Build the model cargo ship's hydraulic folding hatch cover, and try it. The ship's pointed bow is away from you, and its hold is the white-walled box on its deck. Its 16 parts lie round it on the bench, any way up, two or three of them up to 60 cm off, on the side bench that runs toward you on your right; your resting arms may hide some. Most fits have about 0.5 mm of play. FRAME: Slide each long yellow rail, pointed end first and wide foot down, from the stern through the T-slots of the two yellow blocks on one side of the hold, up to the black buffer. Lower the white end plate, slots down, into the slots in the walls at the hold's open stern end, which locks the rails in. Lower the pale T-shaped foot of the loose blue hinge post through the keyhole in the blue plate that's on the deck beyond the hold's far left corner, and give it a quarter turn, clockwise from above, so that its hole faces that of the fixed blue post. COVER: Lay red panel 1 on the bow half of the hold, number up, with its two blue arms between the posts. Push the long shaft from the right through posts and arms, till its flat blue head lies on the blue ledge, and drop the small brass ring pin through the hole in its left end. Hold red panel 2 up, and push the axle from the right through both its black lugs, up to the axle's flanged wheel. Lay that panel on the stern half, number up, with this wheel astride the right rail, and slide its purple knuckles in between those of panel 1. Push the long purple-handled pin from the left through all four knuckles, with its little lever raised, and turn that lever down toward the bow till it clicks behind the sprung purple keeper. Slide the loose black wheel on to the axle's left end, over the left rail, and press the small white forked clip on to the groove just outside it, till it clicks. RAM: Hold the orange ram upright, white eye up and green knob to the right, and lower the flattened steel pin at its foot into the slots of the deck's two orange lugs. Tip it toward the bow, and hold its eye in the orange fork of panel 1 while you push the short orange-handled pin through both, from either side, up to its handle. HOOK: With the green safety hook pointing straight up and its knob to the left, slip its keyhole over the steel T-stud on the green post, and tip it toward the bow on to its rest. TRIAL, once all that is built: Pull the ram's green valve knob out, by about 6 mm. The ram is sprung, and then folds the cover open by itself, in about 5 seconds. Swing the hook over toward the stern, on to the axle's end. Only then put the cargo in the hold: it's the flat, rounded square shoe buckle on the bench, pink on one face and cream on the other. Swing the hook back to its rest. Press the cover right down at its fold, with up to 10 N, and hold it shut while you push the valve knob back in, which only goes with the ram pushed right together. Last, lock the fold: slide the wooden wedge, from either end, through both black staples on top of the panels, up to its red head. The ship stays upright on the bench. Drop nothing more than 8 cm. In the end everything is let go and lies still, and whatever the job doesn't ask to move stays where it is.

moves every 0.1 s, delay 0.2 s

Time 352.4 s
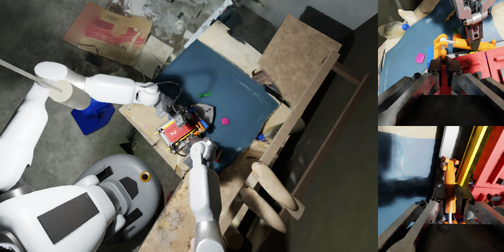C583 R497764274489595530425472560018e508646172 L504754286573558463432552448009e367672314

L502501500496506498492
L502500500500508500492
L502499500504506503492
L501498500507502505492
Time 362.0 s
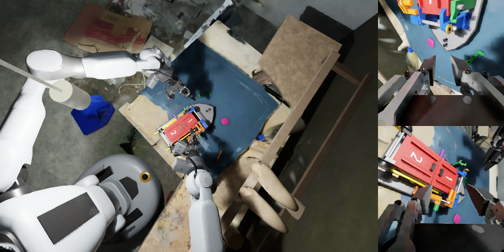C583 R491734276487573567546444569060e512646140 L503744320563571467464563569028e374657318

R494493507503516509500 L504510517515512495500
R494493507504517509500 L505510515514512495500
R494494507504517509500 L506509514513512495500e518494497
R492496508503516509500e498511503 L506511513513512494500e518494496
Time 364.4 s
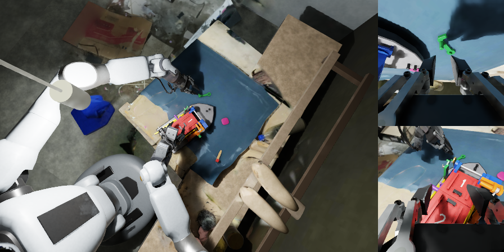C583 R482742287529561574593499464060e500680152 L510765332566573481528500596028e395659312

R505501502 L501500497
R505499501 L501500497
R505499501 L501500497
R505499501 L501500497
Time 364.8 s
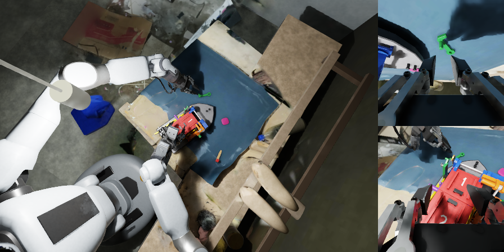C583 R482743288530562573592501462060e499682153 L510765332566573481528500596028e395659312

R505499501 L501500497
R504499501
R504499501
R503499500
R503499500
R503499501
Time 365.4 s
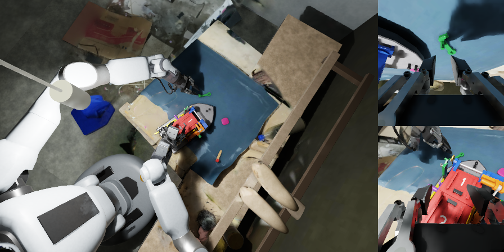C583 R483743288530562573592501461060e499682153 L510765332566573481528500596028e395660311

R503499501
R503499500
R503498501
R503498501
R502499501
R502499500
R502499500
R502499501
R502499501
R502499500
R502499500
R502499501
R502499501
R502499500
R502499500
R502499501 L501503500
R502499501 L501506500
R502499500 L499507500
R502499500 L499508500498500501500
R502499501 L500508500
R502499501 L501506502
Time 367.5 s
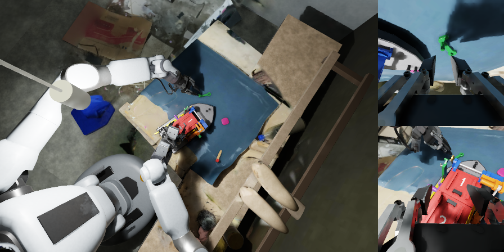C583 R483743288530562573592500461060e499682153 L511767331565573480529501596028e396661310

R502499500 L500506502
R502499500 L501506500
R502499501 L500506499
R502499501 L501506500
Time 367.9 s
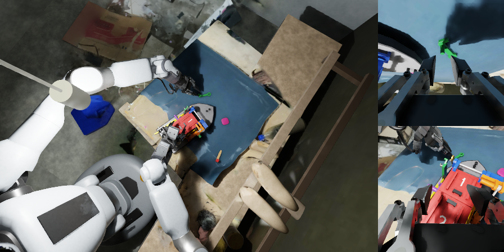C583 R483743288530562573592501461060e499682153 L511769331565573480529501596028e398663309

R502499500 L502506500
R502499500 L502506499
R502499501 L502505500
R502499501 L503506500
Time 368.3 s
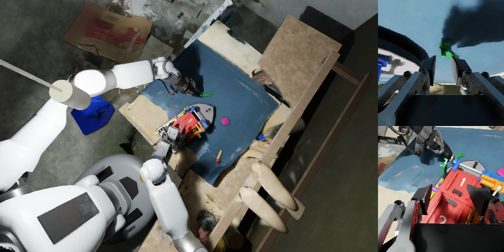C583 R483743288530562573592501461060e499682153 L512771331565573480529501596028e400666307

R502499500 L502505500
R502499500 L502505500
R502499501 L503505500
R502499501 L503505499
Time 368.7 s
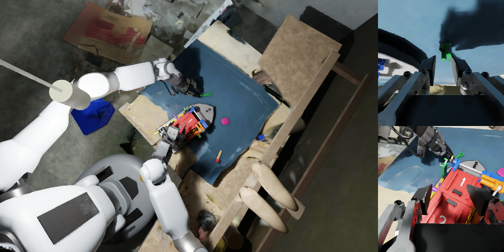C583 R483743288530562573592501461060e499682153 L514773331565573480529501596028e402668305

R502499500 L500503501499499500472
R502499500 L499501502499499500472
R502499501 L499501501499499500483
R502499501 L499501500499500500494
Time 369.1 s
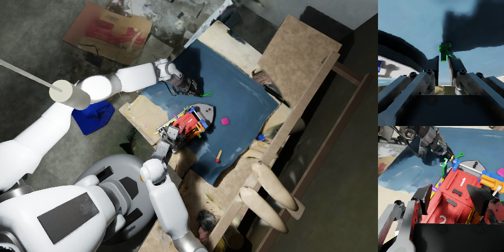C583 R483743288530562573592501461060e499682153 L514774330565573479529501596008e403669304

R502499500 L499501499499500500494
R502499500 L499501501500499500494
R502499501 L499502501
R502499501 L499501501
